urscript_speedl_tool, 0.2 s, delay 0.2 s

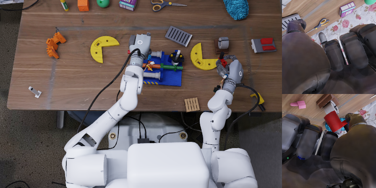R 376 1124 514, -28 69 66, -93 -4 -36, 14, tips -53 -157 226, -52 -177 227, -25 -142 130, -7 -151 124, 12 -154 121. L 34 1102 578, 6 90 42, -18 -41 90, 35, tips -55 143 227, -55 188 228, -20 146 129, -1 148 123, 18 153 118. Camera 1279, 0 96 29, 100 0 0

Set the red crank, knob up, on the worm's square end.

speedl(in_tool([-0.040, 0.067, 0.032, -0.07, -0.09, -0.10]), a=5) # right
rq_move(255) # right
set_thumb([0.000, 0.000, 0.000]) # right
set_index([0.000, 0.000, 0.000]) # right
set_middle([0.000, 0.000, 0.000]) # right
set_ring([0.000, 0.000, 0.000]) # right
set_little([0.000, 0.000, 0.000]) # right
speedl(in_tool([0.000, 0.000, 0.000, 0.00, 0.00, 0.00]), a=5) # left
rq_move(156) # left
set_thumb([0.000, 0.000, 0.000]) # left
set_index([0.000, 0.000, 0.000]) # left
set_middle([0.000, 0.000, 0.000]) # left
set_ring([0.000, 0.000, 0.000]) # left
set_little([0.000, 0.000, 0.000]) # left
